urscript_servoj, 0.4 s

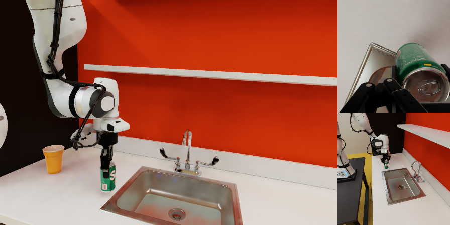R joints 13 11 -9 -144 0 154 64, 463 25 210, -1 0 -100, 89 45 -1, 57. Camera -95 -358 559, 95 27 -17, 28 -96 6
servoj([0.2330, 0.1927, -0.1642, -2.5135, 0.0008, 2.6831, 1.1241])
rq_move(89)

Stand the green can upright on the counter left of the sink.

servoj([0.3282, 0.1211, -0.1241, -2.5935, -0.0234, 2.6970, 1.3509])
rq_move(206)
